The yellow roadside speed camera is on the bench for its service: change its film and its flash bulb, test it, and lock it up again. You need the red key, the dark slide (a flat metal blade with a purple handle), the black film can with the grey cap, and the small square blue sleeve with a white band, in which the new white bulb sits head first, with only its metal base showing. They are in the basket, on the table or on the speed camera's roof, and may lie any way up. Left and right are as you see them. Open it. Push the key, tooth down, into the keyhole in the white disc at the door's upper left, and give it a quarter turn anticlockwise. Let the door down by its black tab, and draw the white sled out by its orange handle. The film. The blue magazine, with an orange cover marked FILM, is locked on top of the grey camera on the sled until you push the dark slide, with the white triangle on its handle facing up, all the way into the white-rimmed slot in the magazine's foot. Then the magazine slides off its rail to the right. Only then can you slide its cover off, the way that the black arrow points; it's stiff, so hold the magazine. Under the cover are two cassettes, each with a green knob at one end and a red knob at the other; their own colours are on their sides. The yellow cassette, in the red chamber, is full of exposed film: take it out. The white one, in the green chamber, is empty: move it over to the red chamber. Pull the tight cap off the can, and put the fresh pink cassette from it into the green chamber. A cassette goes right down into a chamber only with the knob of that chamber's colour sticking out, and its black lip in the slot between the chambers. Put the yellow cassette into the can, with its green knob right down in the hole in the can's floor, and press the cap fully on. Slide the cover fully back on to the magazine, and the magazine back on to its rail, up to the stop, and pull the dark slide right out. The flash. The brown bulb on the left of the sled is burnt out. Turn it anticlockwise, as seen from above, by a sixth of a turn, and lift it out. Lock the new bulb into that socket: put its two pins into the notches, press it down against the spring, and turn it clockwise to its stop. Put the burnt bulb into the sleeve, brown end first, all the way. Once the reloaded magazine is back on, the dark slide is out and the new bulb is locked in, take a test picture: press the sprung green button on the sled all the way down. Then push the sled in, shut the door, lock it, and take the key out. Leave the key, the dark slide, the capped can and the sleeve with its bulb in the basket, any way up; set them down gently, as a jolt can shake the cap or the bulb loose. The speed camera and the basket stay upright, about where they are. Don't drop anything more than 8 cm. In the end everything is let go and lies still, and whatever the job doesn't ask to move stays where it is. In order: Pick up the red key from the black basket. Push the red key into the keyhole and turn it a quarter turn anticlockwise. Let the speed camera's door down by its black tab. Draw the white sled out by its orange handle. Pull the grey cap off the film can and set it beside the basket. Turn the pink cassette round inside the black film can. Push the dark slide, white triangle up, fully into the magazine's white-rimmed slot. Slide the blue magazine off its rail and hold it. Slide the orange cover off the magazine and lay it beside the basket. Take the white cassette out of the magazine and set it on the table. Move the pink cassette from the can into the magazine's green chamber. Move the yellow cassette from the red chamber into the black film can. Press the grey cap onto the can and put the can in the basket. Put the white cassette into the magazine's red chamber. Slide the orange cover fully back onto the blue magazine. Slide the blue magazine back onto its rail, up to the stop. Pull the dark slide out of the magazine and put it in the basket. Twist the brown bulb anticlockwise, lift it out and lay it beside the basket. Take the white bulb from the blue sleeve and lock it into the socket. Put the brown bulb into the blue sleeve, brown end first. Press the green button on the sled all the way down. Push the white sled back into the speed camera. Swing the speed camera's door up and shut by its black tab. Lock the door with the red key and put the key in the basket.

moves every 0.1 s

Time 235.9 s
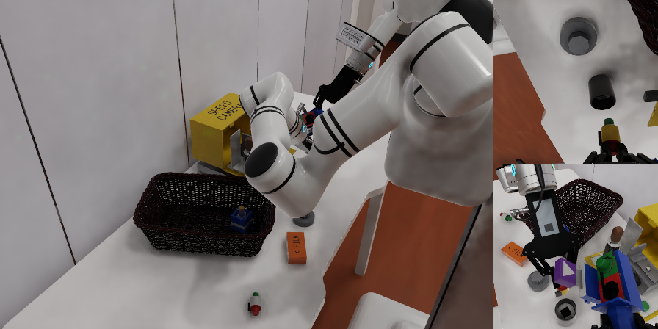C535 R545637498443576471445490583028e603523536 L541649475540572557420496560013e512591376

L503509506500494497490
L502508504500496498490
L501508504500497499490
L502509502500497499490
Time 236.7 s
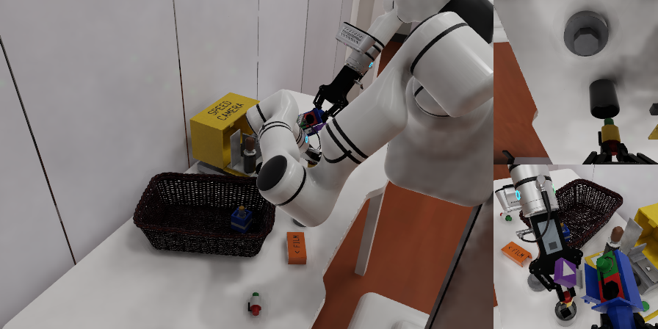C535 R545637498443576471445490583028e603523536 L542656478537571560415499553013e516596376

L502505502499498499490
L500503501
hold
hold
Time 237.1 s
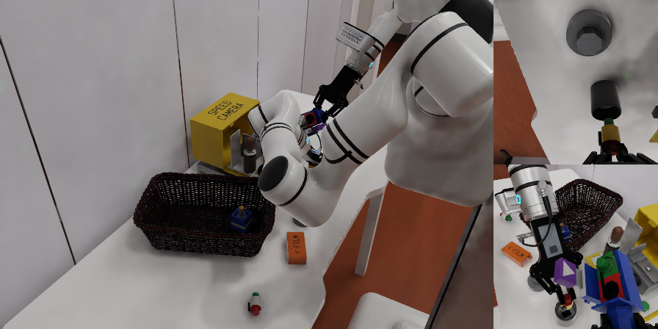C535 R545637498443576471445490583028e603523536 L543657479537571560415500552013e517596376

hold
L500503500
L500505500
L501505500
L501505500
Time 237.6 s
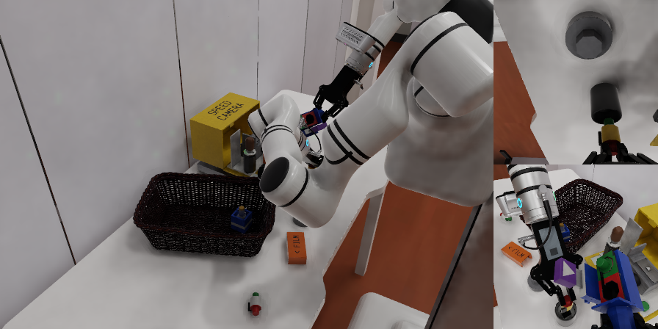C535 R545637498443576471445490583028e603523536 L543659479537571560415500552013e517597376

L501506500
L501505500
L501504500
L501505501
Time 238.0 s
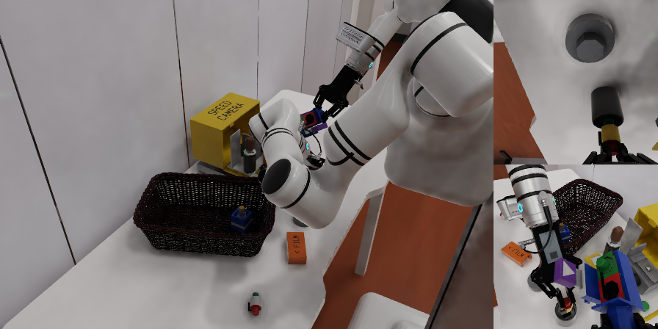C535 R545637498443576471445490583028e603523536 L543661479537571560415500552013e518598376

L501505500
L501505500
L500506500
L501505500
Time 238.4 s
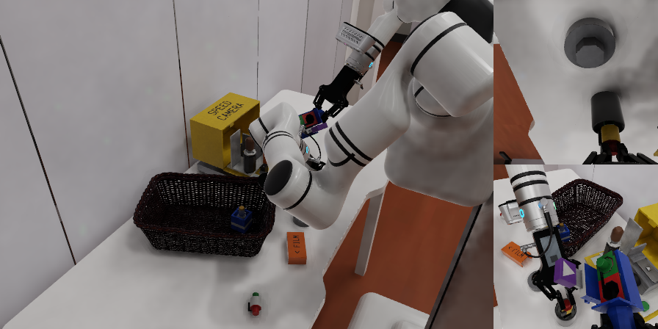C535 R545637498443576471445490583028e603523536 L543663479537571560415500552013e519598377

L501503500
L501503500
L500504500
L501503500
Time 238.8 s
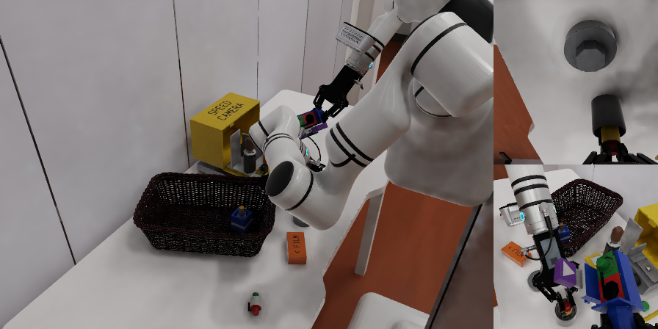C535 R545637498443576471445490583028e603523536 L543665479537571560415500552013e520599377

L501503500
L501504500
L500505500
L501506500
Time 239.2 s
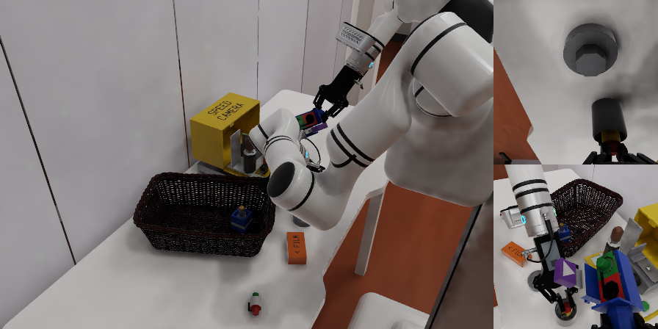C535 R545637498443576471445490583028e603523536 L543666479537571560415500552013e520599377

L501507500
L501505500
L501502501
hold
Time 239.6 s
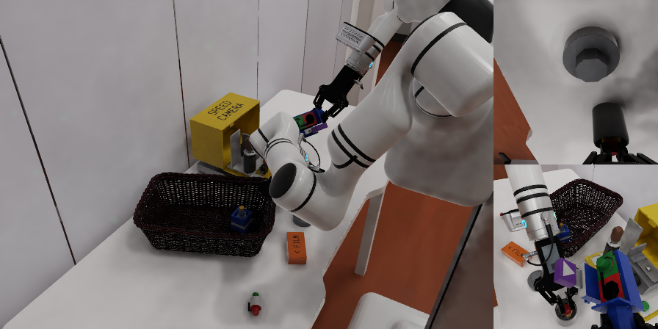C535 R545637498443576471445490583028e603523536 L543668479537571560415500552013e521600378

hold
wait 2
L500500499499500500514
L500500499499500500511
L500500500500500501508
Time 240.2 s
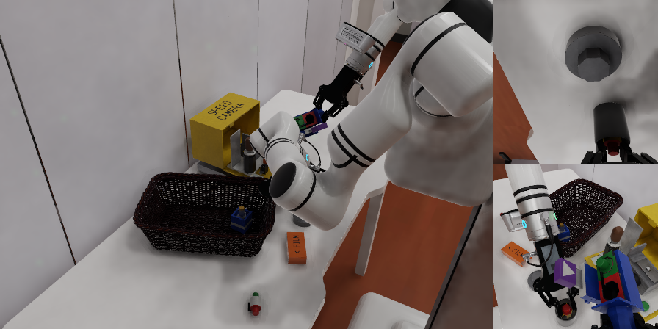C535 R545637498443577471445490583028e603523536 L544668479537571560415501552023e521600378

hold
hold
hold
L496492494
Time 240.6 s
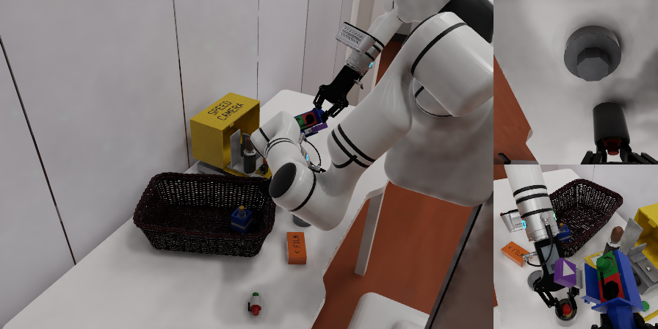C535 R545637498443577471445490583028e603523536 L543668479537571560415500552023e521600378

L493484489
L488476483499500501500
L488471480498500501500
L487483472495500504500
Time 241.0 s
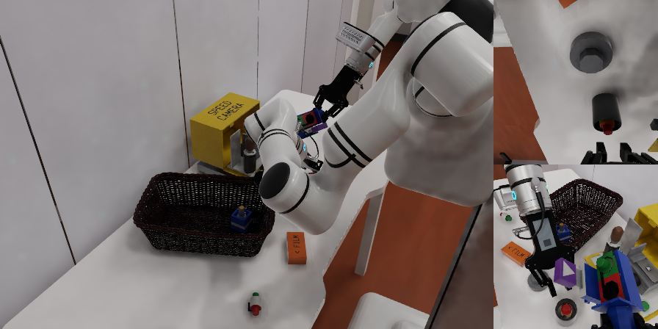C535 R545637498443577471445490583028e603523536 L540659473537572559415500552023e517596372

L487497465492500507500
L489503468492500507500
L491506472493500505522
L493509475494499503522
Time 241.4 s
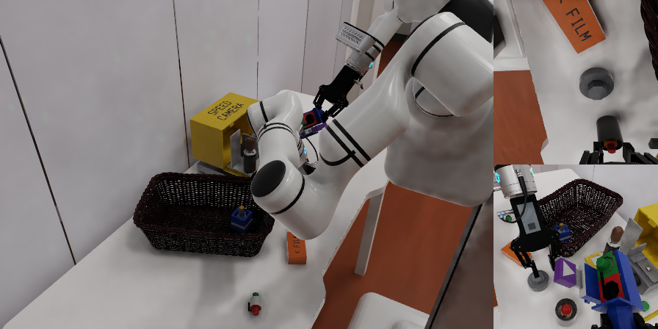C535 R545637498443577471445490583028e603523536 L536659460530581551415499552036e514591365

L494510477495499503515e503500489
L495507481496499502500
L497504488497499501500
L498506493498500501500
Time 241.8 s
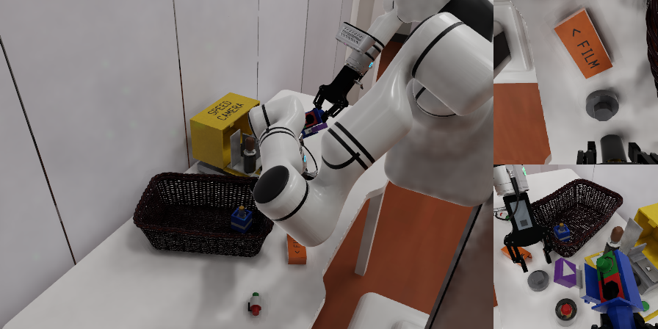C535 R545637498443577471445490583028e603523536 L535661453528584547414500551044e515591362

L499508495498501501500
L500508496
L501506497499500501500
L501506497
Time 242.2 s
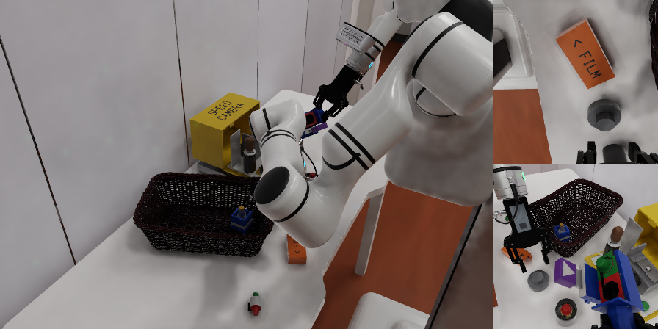C535 R545637498443577471445490583028e603523536 L534664451527585545414500552044e515591362

L501506497499500501500
L501506498498501501500
L501504499
hold
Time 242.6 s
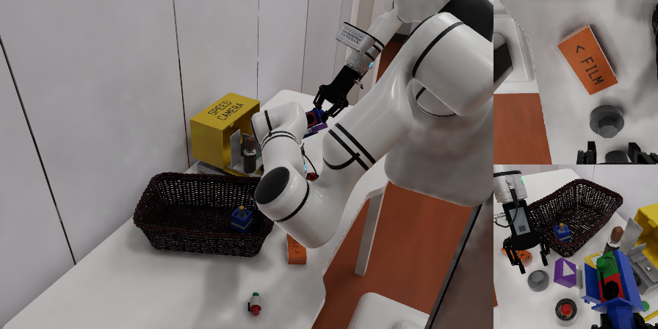C535 R545637498443577471445490583028e603523536 L535666450526586543415500552044e515592362

hold
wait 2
L500503501
L500506501
L500505501
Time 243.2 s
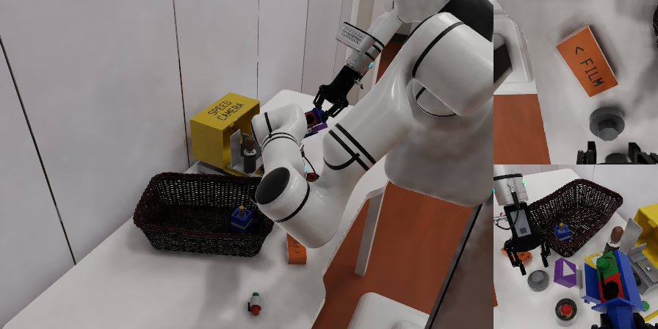C535 R545637498443577471445490583028e603523536 L535668451526587543415500552044e515592363

L501505502
L501506502
L501506502
L501506501
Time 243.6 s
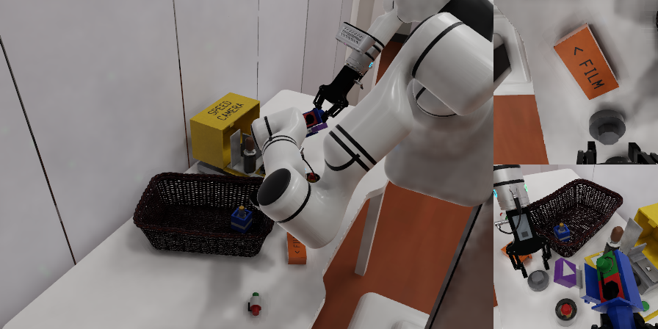C535 R545637498443577471445490583028e603523536 L535670451526587543415500552044e516593363

L501506501
L501505501
L501506502
L501507502
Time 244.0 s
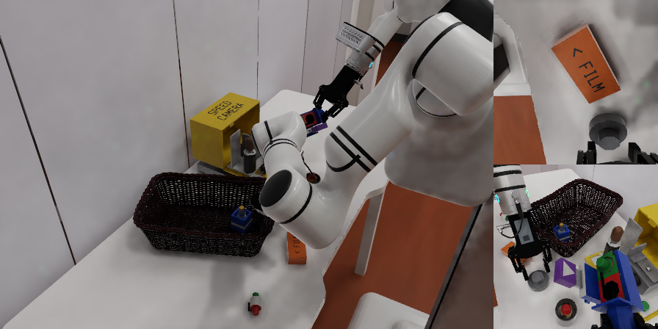C535 R545637498443577471445490583028e603523536 L535673452526587543415500552044e517594364

L501505502
L502505502
L502506502
L501506501
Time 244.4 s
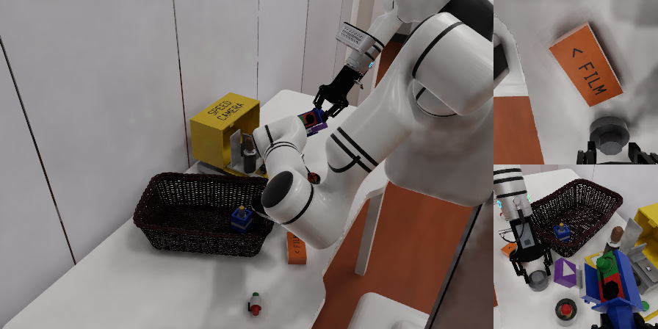C535 R545637498443577471445490583028e603523536 L535675452526587543415500552044e518595365

L501505501
L502505502
L502502502501500500460
L501500501501500500460
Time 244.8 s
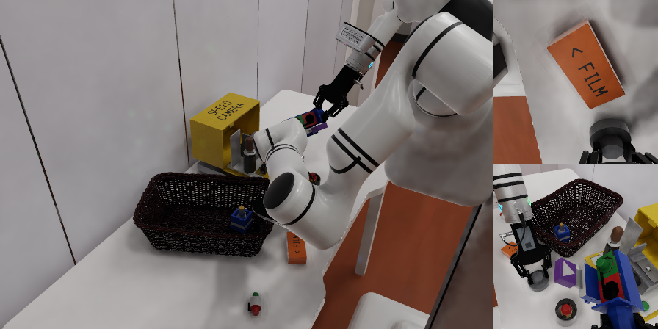C535 R545637498443577471445490583028e603523536 L536676453526586543415500552030e518596365

L500500500500500500469
L500500500500500500474
L500500500500500500474
L500500500500500500474
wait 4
L500485501
L500470501499499499490
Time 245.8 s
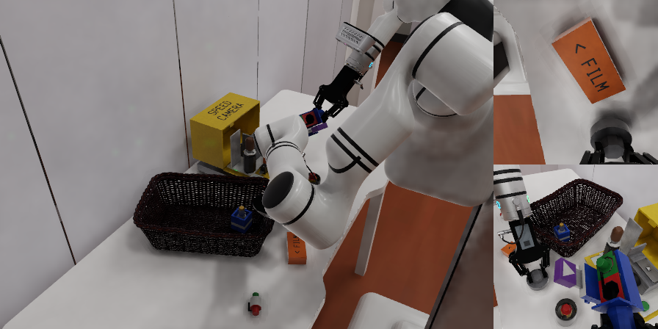C535 R545637498443577471445490583028e603523536 L536672453527586543414501551027e517595366

L499459514497493496490
L500456525494487494490
L507458537496485498490
L514464541496485502490
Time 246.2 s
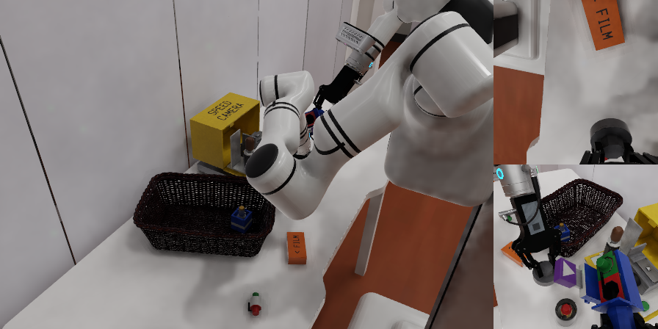C535 R545637498443577471445490583028e603523536 L537656464522588542405509530027e512591377

L515480537499489505490
L513493531502493505490
L511501521502493504490
L508499517502494503490e511508515
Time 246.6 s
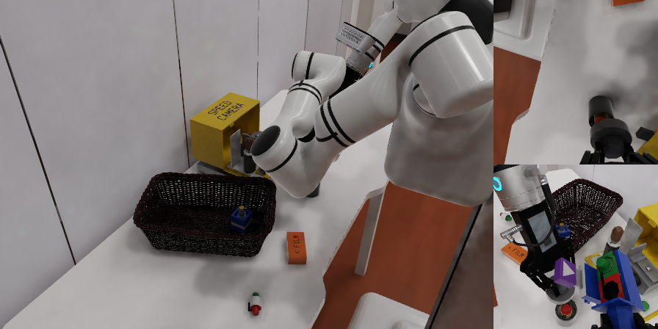C535 R545637498443577471445490583028e603523536 L541653475511589545402503517027e514593390

L507503511502497502490
L505507507
L503509504502499500490
L502507504502498500490
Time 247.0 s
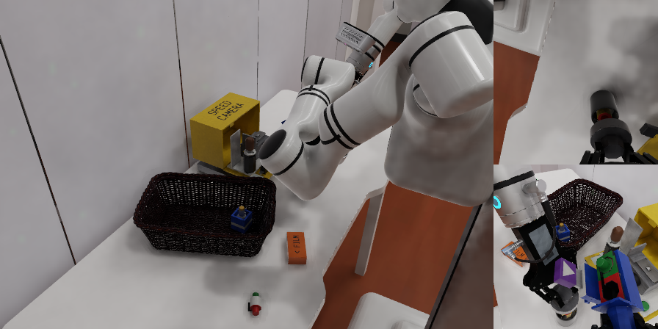C535 R545637498443577471445490583028e603523536 L542655478508588547401501515027e517595391

L502506503
L502506504501499500490e498498501
L501506504501498500490e497497501
L499504504
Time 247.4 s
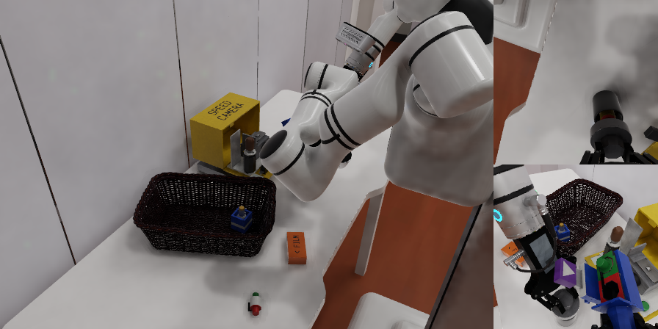C535 R545637498443577471445490583028e603523536 L543658479507587548401501513027e517596391

L499502502
hold
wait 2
L500503501
L500506501501500501490
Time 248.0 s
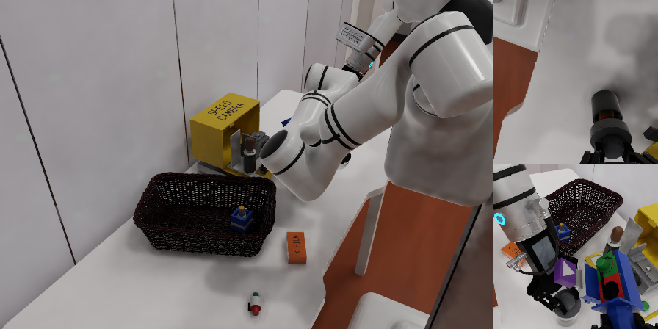C535 R545637498443577471445490583028e603523536 L543659480506587549401500513027e518596391

L500506500
L500505500
L499506500e496497499
L500505500e495495499
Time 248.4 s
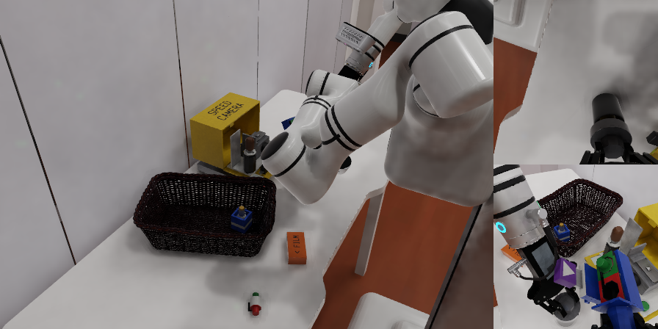C535 R545637498443577471445490583028e603523536 L543661480506587549401500513027e518596391

L498503500
L499504500
L499505499
L499505499
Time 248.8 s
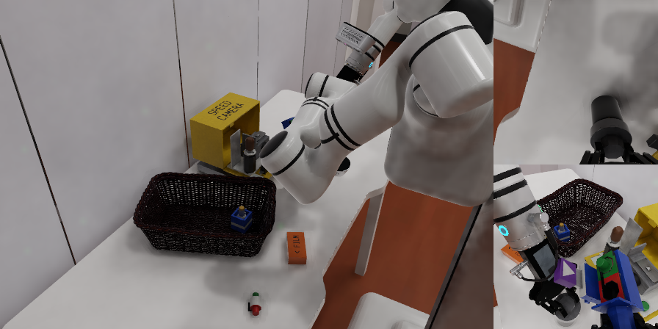C535 R545637498443577471445490583028e603523536 L543663480506587549401500513027e517596390

L500504500
L500504500e496496500
L500504500e496496500
L498505500
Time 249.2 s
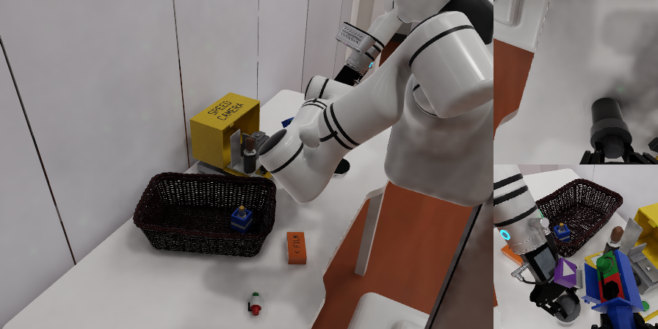C535 R545637498443577471445490583028e603523536 L543665480506587549401500513027e517595390

L499507499
L500507500
L500505500
L500504499
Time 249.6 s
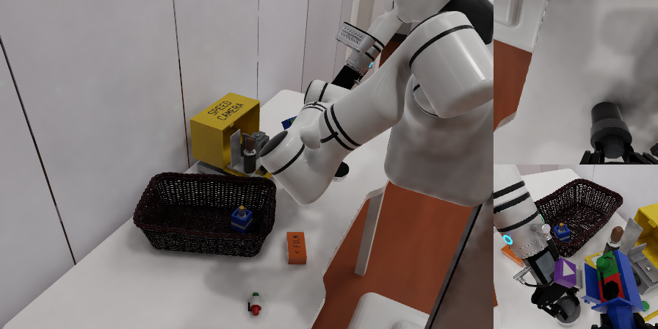C535 R545637498443577471445490583028e603523536 L543667480506587550401500513027e517595390

L500505499
L500504499e496497500
L500503498e496496500
L500500500500500500490
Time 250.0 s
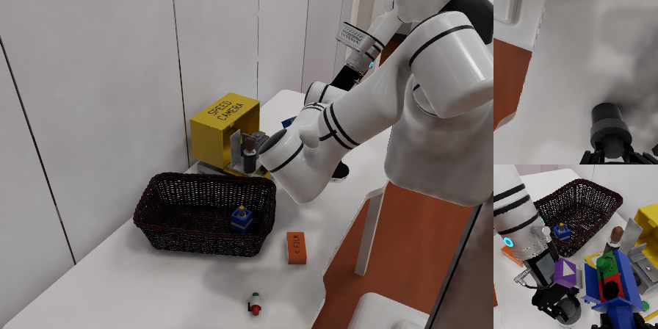C535 R545637498443577471445490583028e603523536 L543667480506586550401500513027e517595390

hold
hold
hold
L500493500
L500486500
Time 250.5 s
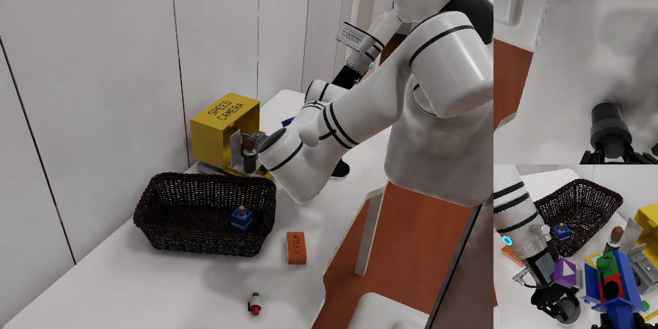C535 R545637498443577471445490583028e603523536 L543665480506586550401500512027e516594390

L494473496502500499490
L488466490502500498490
L475465483503499498490
L468466478503499497490
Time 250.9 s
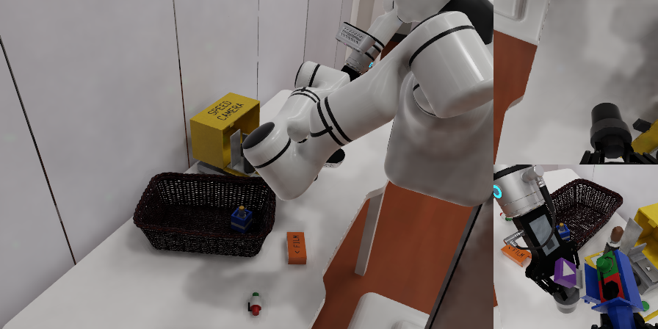C535 R545637498443577471445490583028e603523536 L538651476510584554401503513027e510588384

L462469474502497497490
L461471474501496498490
L464478477500496499490
L466483480499496500490
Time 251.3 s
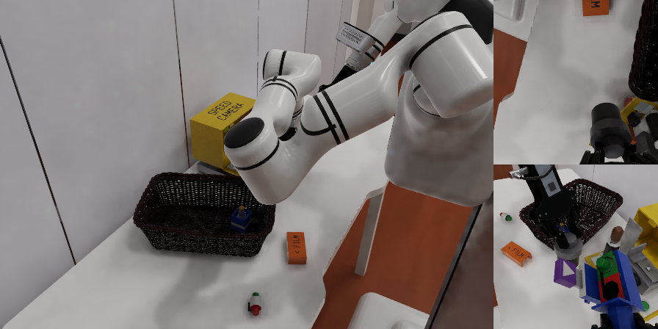C535 R545637498443577471445490583028e603523536 L524641467509583555401505509027e504579371

L470486483498496500490
L468490484497496501490
L467493484495495502490
L467493486495495502490
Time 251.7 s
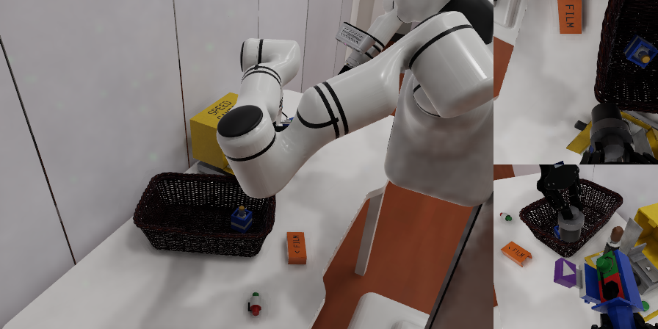C535 R545637498443577471445490583028e603523536 L511637461505586551400504502027e502572366

L468497487496495502490
L467503485496495502490
L468505485496495501490
L471512487498494501490e504506492
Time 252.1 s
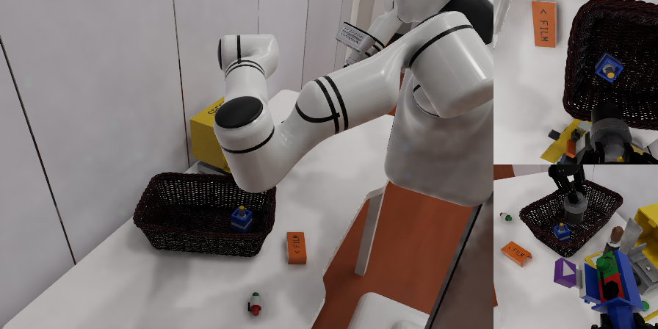C535 R545637498443577471445490583028e603523536 L498638455499588547400502495027e501569364

L473518487500495501490e507513490
L477522487500495501490
L479524489501495501490
L484525492501497500490
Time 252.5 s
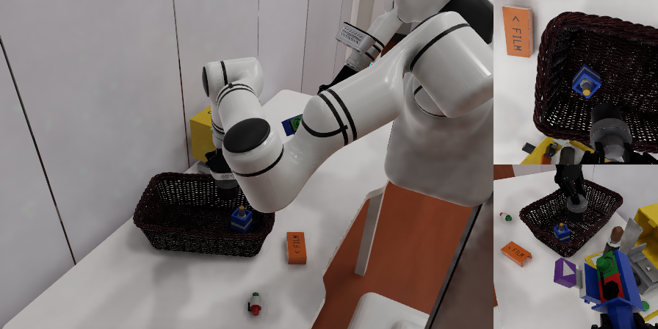C535 R545637498443577471445490583028e603523536 L488647450495588547401500489027e504574360

L486524492501496500490
L490517496502497500490
L495515496
L497513498
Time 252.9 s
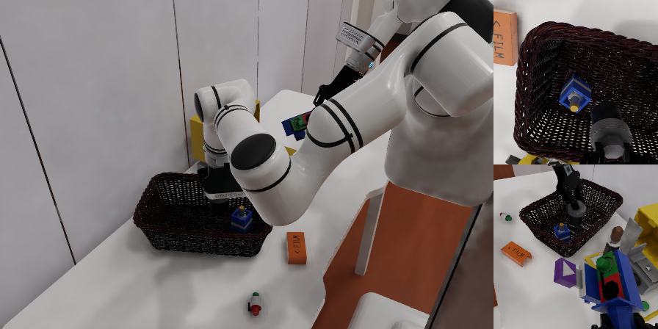C535 R545637498443577471445490583028e603523536 L485655448494588548401500486027e507578358

L498512499
L498510500501499501490
L499508500
L500507499
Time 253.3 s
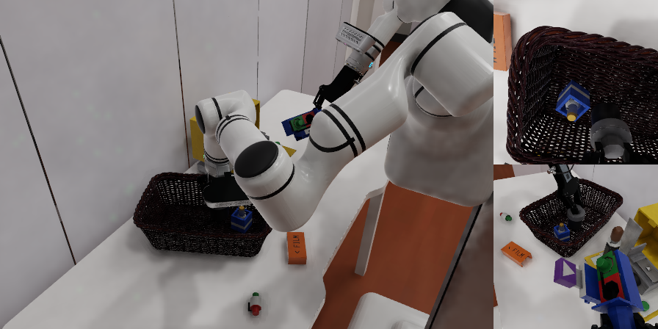C535 R545637498443577471445490583028e603523536 L484658448493587548401500485027e508580358

L499506499
L498507499
L498506500
L499503500
